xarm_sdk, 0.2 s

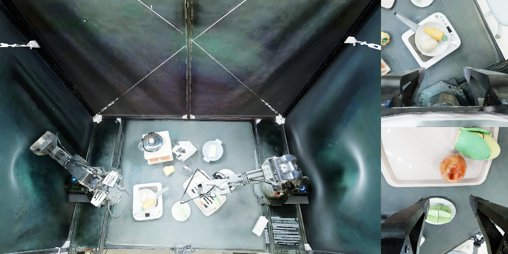R -78 -74 108, -2 2 -100, -77 -64 1, 55. L -85 315 225, -17 -33 -93, -89 46 0, 63. Camera -241 -15 1249, 44 0 -90, 1 -100 0
right.set_servo_cartesian([-78.4, -73.6, 108.0, 179.6, 1.8, -50.5])
right.set_gripper_position(738)
left.set_servo_cartesian([-84.8, 315.2, 224.9, -179.9, -21.6, -117.6])
left.set_gripper_position(850)

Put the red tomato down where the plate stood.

right.set_servo_cartesian([-78.2, -85.4, 99.2, 179.9, 0.5, -50.6])
right.set_gripper_position(751)
left.set_servo_cartesian([-84.7, 315.4, 224.8, -179.8, -21.6, -117.6])
